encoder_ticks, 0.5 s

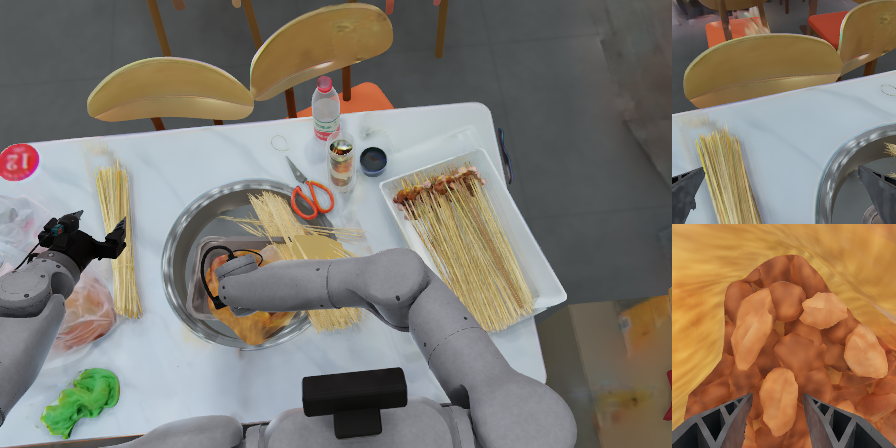R joints -28 -107 -23 -53 139 21 -54, 354 197 -11, 20 9 -97, 34 -94 -2, 26. L joints 76 11 -44 -100 -88 1 -10, 457 430 233, 79 -20 -58, -25 -97 -2, 83. Camera 9 17 1285, 35 -2 -94, -10 -100 -1
1730,833,1783,1447,3627,2284,1437,26,2917,2174,1548,907,1044,2063,1937,83

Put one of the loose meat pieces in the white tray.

1731,835,1783,1443,3627,2282,1436,10,2917,2174,1548,907,1044,2063,1937,83
